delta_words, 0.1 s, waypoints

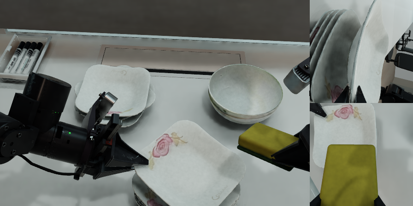R 183 392 275, -57 78 25, 67 26 69, 47. L -26 487 315, 88 47 3, 47 -88 -4, 8. Camera 609, 0 74 68, 100 0 0

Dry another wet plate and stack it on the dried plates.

R right 4 up 1 near 6 tipnear 3 ccw 2 tipleft 1 close 45 L right 3 down 1 near 7 cw 3 tipright 2 close 8
